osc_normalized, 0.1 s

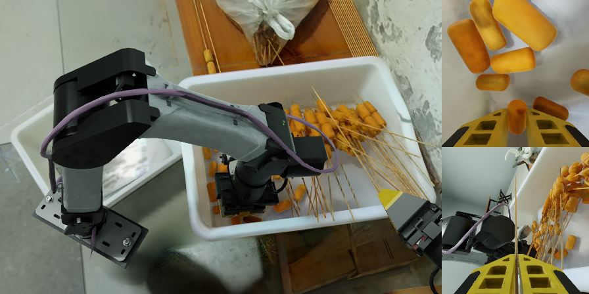R 223 -136 187, 39 91 -17, 29 -30 -91, 2. L 141 71 38, -23 7 -97, 56 -81 -19, 15. Camera -78 -16 802, 38 21 -90, 47 -88 0

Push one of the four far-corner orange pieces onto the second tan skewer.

[0.000, 0.000, 0.000, 0.000, 0.000, 0.000, 0.97, 0.019, -0.013, 0.033, -0.015, -0.006, 0.002, 0.77]
